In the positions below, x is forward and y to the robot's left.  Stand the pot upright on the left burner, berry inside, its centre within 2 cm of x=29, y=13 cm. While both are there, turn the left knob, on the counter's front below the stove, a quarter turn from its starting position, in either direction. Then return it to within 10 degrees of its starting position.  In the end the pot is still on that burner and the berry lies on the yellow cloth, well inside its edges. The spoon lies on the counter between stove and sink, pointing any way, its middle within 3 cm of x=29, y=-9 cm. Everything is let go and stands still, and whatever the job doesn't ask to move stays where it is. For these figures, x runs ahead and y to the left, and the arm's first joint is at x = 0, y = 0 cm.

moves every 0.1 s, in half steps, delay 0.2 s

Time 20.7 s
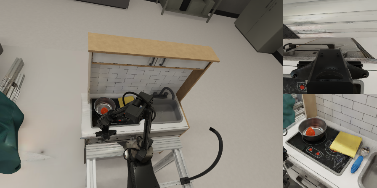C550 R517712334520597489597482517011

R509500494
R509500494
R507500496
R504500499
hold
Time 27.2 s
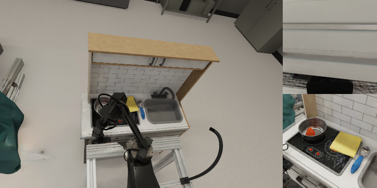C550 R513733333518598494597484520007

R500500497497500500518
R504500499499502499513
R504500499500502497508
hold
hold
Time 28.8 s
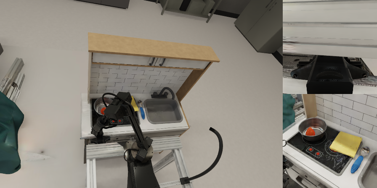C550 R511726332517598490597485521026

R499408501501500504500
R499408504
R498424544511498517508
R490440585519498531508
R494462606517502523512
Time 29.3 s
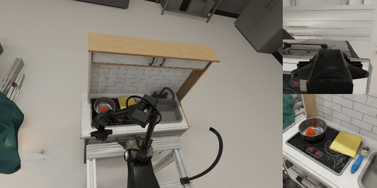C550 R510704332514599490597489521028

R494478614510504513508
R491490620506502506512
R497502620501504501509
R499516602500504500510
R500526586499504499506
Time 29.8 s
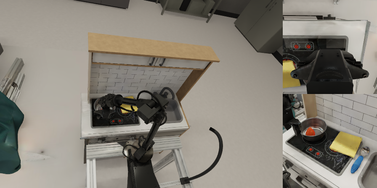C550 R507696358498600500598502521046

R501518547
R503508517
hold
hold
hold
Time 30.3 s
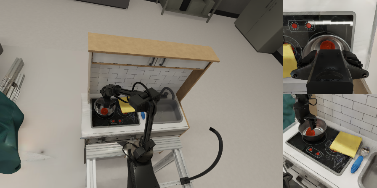C550 R507700371498600500598502519054

hold
hold
R500522500
R500542500
R501554499
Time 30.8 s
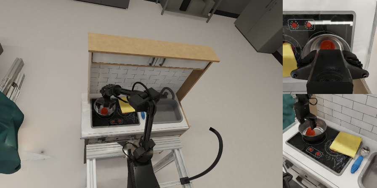C550 R507700371499600499598501520054

R503558497
R503542497
R504528496
R501512496500500500460
R503506494500500500460
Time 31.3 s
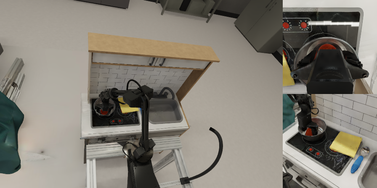C550 R507711372499600499598501520054

R501504496500500500460
R501504496500500500462
R503504494500500500462
R503504494500500500462
R501472496
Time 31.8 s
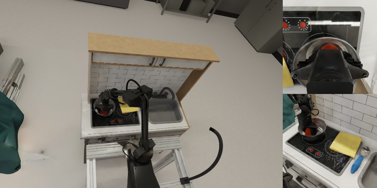C550 R507711372499600499598501520039

R501440496
R501424499
R497416503
R499448504
R496476507
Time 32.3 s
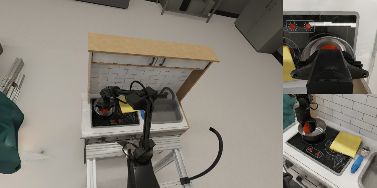C550 R508702371500600497598500520039

R497490506
R497492506
R496492507
R497492506
R499494504
R500496503
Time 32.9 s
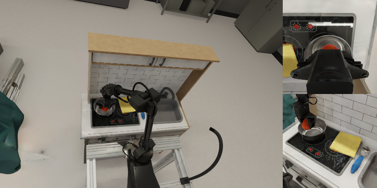C550 R508698371499600498598501520039

hold
hold
R524498516500504500490
R552498530500510500490
R563502533500512500490
R565502535500512500490
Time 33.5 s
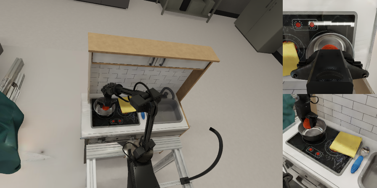C550 R510698373499600499598501519039

R566502533500510500490
R565502532500510500490
R563502533500512500490
R565504535499512499490
R563504533499512499490
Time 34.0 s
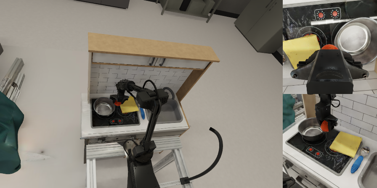C550 R525697382499600500599501510039

R562510532500512500490
R562518532499510501490
R545516523497508500490
R523534509
R507546502
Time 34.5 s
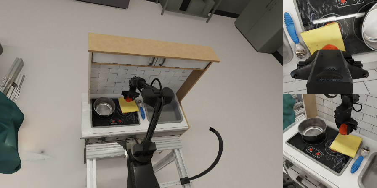C550 R541697392499600501600501501039

R503546497
R503540497
R503528494
R503522494
R501524496
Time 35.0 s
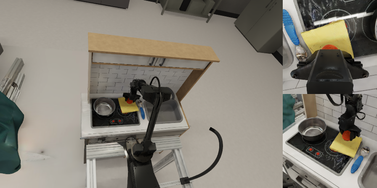C550 R542705392499600500600501500039

R501524496
R500524494
R500524494
R502520493
R499516493
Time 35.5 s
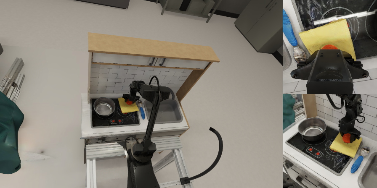C550 R542708393499600500600501500039

R500518494
R500516494
R499512493
R500508494
R500508494
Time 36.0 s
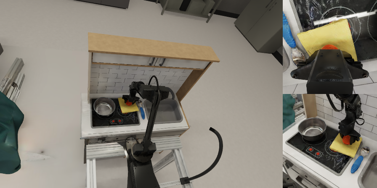C550 R542710393499600500600501500039

R502508493
R499508493
R500506494
R501504496
R500504494
R500506494
R500504497
hold
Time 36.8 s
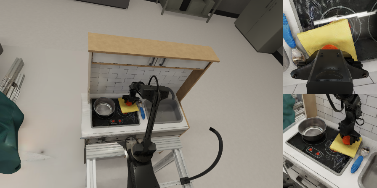C550 R542710393499600501600501501039

hold
R500502497500500500516
R500500497500500500516
R500500500500500500513
R499496504
R500496506
R499496504
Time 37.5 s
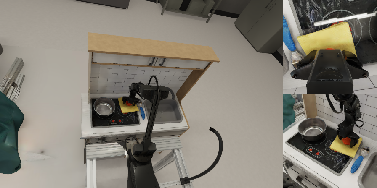C550 R542712392499600499600501501053

R499496504
R501472504
R500448503
R501436501
R500432503
R506438475
R512444449
R509466461
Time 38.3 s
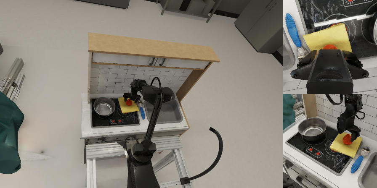C550 R542701391499600499600501501053

R503488483
R501498496
R502502493
R500500494
R501500496
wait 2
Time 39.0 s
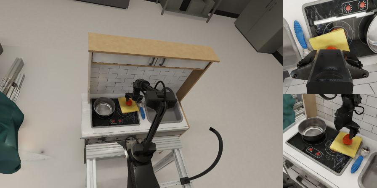C550 R544695386499600501600501501053

hold
hold
hold
hold
hold
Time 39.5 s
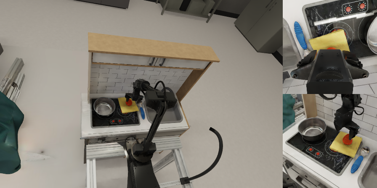C550 R544695386499600501600501501053

hold
hold
hold
hold
hold
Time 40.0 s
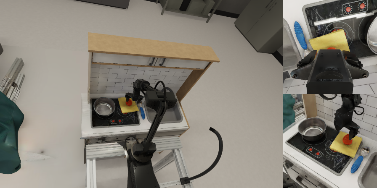C550 R544695386499600501600501501053

hold
hold
hold
hold
hold
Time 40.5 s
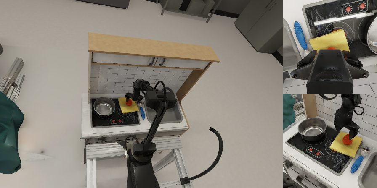C550 R544695386499600501600501501053

done
